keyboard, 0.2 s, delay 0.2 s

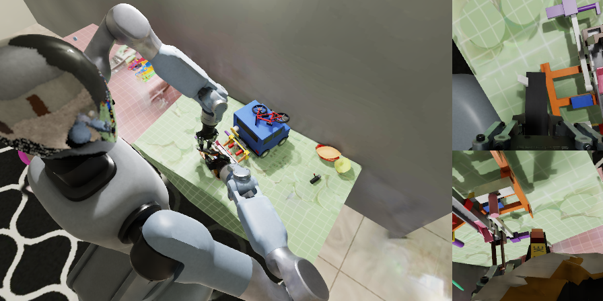R -67 954 602, -42 50 76, -91 -18 -38, 39. L -93 979 643, -18 98 -11, 90 20 39, 27. Camera 1122, 0 84 55, 100 0 0

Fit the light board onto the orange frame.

R> a3 f2 w4 L> x27
